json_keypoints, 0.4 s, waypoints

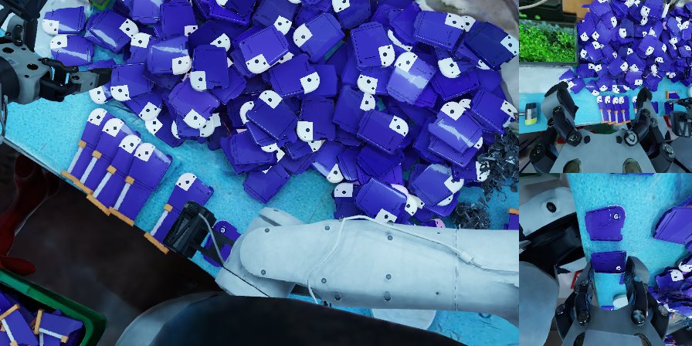R 233 34 45, 4 7 -100, 94 -33 1, 57. L 432 312 209, 63 -39 -67, -37 -91 18, 108. Camera 189 21 1050, 17 4 -99, 21 -98 0
{"right": {"points": [228.4, 25.1, 164.4, 196.6, 46.4, 44.4, 268.9, 21.3, 45.2]}, "left": {"points": [356.4, 359.1, 289.4, 408.6, 254.3, 220.4, 455.9, 370.5, 197.6]}}

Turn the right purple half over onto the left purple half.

{"right": {"points": [221.9, -31.0, 206.1, 219.9, 32.7, 99.6, 278.9, 10.3, 103.9]}, "left": {"points": [362.7, 331.7, 292.1, 379.1, 210.3, 241.2, 431.2, 293.3, 185.2]}}
